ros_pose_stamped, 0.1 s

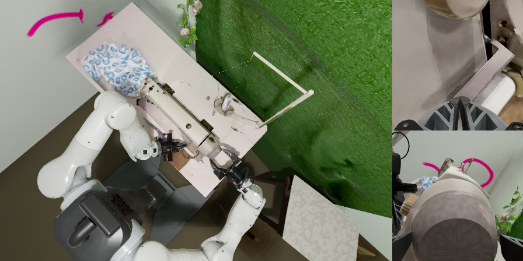R 450 -135 162, 6 100 -3, 89 -4 46, 78. L 376 34 48, 67 -46 -59, -69 -67 -26, 0. Camera 326 -98 1133, 14 13 -98, 69 -72 1
right_pose: {position: {x: 0.4497, y: -0.1347, z: 0.1620}, orientation: {x: -0.393, y: -0.601, z: -0.605, w: 0.343}}
right_gripper: {position: 0.0781}
left_pose: {position: {x: 0.3756, y: 0.0338, z: 0.0476}, orientation: {x: 0.796, y: -0.399, z: 0.450, w: 0.065}}
left_gripper: {position: 0.0000}

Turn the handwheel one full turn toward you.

right_pose: {position: {x: 0.4492, y: -0.1430, z: 0.1609}, orientation: {x: -0.486, y: -0.528, z: -0.541, w: 0.439}}
right_gripper: {position: 0.0796}
left_pose: {position: {x: 0.3750, y: 0.0359, z: 0.0437}, orientation: {x: 0.798, y: -0.401, z: 0.446, w: 0.062}}
